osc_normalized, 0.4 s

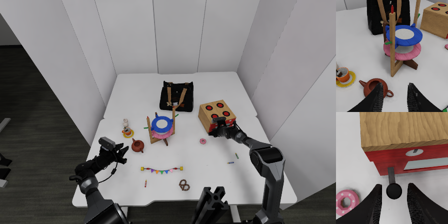R 515 -213 81, 59 11 -80, 18 -98 0, 29. L 303 305 255, 77 -46 -44, -51 -86 -1, 26. Camera -129 78 961, 68 1 -73, 0 -100 -2

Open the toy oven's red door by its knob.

[-0.002, -0.004, 0.002, 0.000, 0.000, 0.000, 0.46, 0.000, 0.000, 0.000, 0.000, 0.000, 0.000, 0.46]
